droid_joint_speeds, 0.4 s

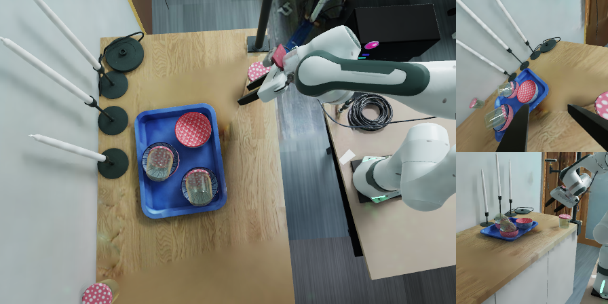R joints -21 -16 -17 -142 62 151 0, 468 -302 169, 73 5 -68, -46 -70 -55, 79. Camera 577 32 1020, -3 -18 -98, -99 14 0

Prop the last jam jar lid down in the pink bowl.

[0.02, -0.29, -0.47, -0.30, 0.64, 0.05, -1.59, 0.00]
